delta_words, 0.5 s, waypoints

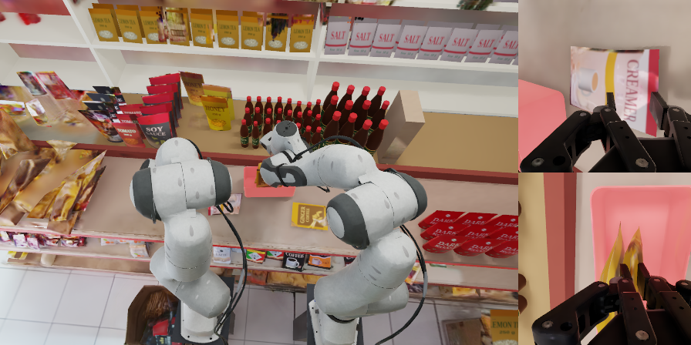R 83 1115 646, -3 99 11, 0 11 -99, 12. L -200 1198 544, 55 83 1, -83 55 -1, 40. Camera 1250, 1 87 50, 100 -1 0

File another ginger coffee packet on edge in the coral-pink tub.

R near 2 tipaway 0 open 16 L left 8 near 8 ccw 4 close 1
